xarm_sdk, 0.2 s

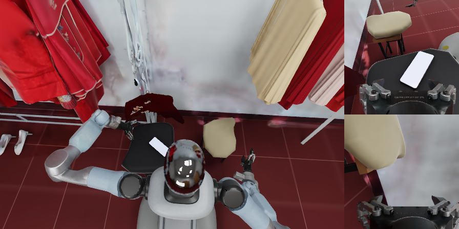R 357 -470 473, 94 -20 -27, 22 -26 94, 104. L 401 269 598, 5 -72 -70, -98 10 -17, 91. Camera -156 29 1817, 50 3 -86, 6 -100 0
right.set_servo_cartesian([356.8, -470.5, 473.4, 106.1, -11.4, 74.7])
right.set_gripper_position(850)
left.set_servo_cartesian([401.3, 268.9, 598.2, -166.0, -44.2, -105.7])
left.set_gripper_position(743)

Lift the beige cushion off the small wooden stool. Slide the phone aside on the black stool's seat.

right.set_servo_cartesian([335.6, -448.9, 455.6, 103.2, -9.1, 77.6])
left.set_servo_cartesian([404.0, 259.3, 579.7, -168.2, -41.6, -109.7])
left.set_gripper_position(738)
